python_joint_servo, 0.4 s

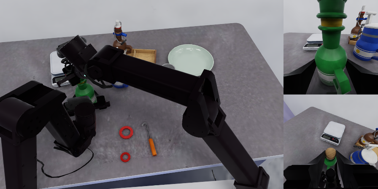R joints 55 134 129 -37 17 13, 405 176 186, 63 41 -65, 56 -83 1, 30. L joints -32 118 30 75 -38 -8, 404 180 53, 97 12 -20, 12 -99 1, 70. Camera -117 14 717, 60 -6 -80, -10 -100 0
right.servo_j([0.963, 2.346, 2.256, -0.641, 0.300, 0.219])
right.gripper.move(0.030)
left.servo_j([-0.552, 2.056, 0.524, 1.316, -0.667, -0.136])
left.gripper.move(0.070)

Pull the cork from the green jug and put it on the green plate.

right.servo_j([0.966, 2.360, 2.398, -0.747, 0.310, 0.223])
right.gripper.move(0.000)
left.servo_j([-0.553, 2.073, 0.506, 1.233, -0.649, -0.134])
left.gripper.move(0.029)
